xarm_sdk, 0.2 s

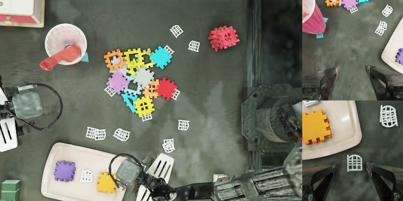R -150 -79 14, 12 28 -95, 89 -45 -2, 51. L 20 204 105, 11 -37 -92, -95 -30 1, 51. Camera 13 3 840, 4 -13 -99, 0 -99 13
right.set_servo_cartesian([-150.4, -79.4, 14.4, -179.0, -17.7, 63.2])
right.set_gripper_position(850)
left.set_servo_cartesian([19.8, 204.0, 104.8, 179.6, -22.6, -72.2])
left.set_gripper_position(850)

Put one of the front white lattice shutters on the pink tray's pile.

right.set_servo_cartesian([-147.1, -82.9, 7.8, -179.6, -17.4, 63.6])
left.set_servo_cartesian([20.1, 204.0, 104.8, 179.6, -22.5, -72.1])
